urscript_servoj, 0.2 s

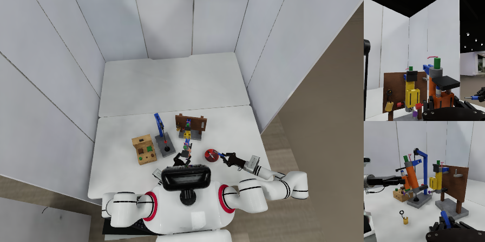R joints 3 68 -159 -59 -157 70 203, 280 -243 167, 58 77 -26, 80 -60 0, 13. L joints -8 -105 174 78 119 -57 -147, 290 -19 211, 74 -68 4, -68 -74 1, 45. Camera -112 20 1326, 49 -3 -87, -10 -100 -2
servoj([0.0575, 1.1890, -2.7716, -1.0314, -2.7393, 1.2239, 3.5418]) # right
rq_move(205) # right
servoj([-0.1362, -1.8332, 3.0384, 1.3592, 2.0820, -0.9979, -2.5590]) # left
rq_move(75) # left

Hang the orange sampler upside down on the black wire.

rq_move(255) # right
servoj([-0.0744, -1.8324, 2.9798, 1.3396, 2.1970, -0.9800, -2.4594]) # left
rq_move(117) # left
